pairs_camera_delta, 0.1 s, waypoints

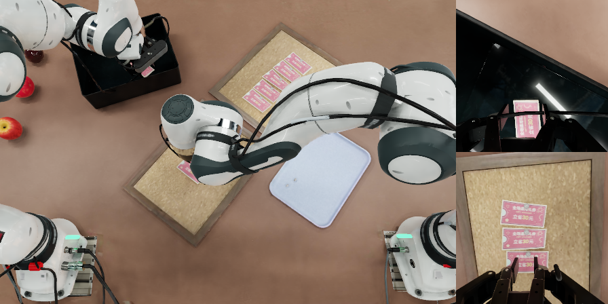R -101 29 1035, 2 34 94, 76 61 -23, 29. L -284 -289 1182, 2 33 94, -69 68 -23, 59. Camera 1038, -1 -34 -94

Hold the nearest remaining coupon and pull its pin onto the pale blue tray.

R: rotation rx=-0.1 ry=+0.1 rz=+0.2 grip=-1 | L: position x=-1 y=+1 z=-11 rotation rx=+0.2 ry=+0.3 rz=-0.1 grip=+1
